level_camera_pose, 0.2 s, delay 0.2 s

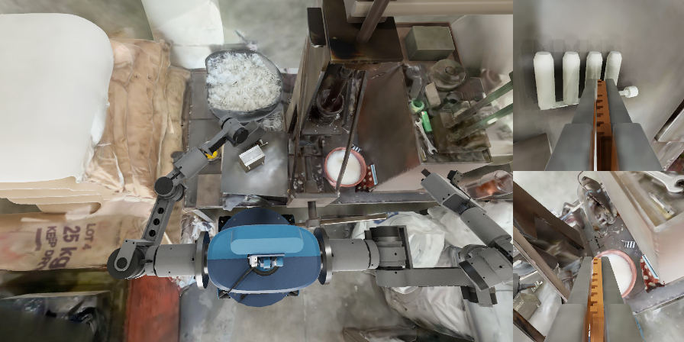R 503 717 216, -6 62 78, 85 44 -29, 0. L 22 1104 480, 42 90 13, 76 -43 49, 0. Camera 1223, 1 96 30, 100 -1 0
R626679304494562578585544471000 L505776370542590513576457549000

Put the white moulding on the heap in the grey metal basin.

L505777370542590513576457549000
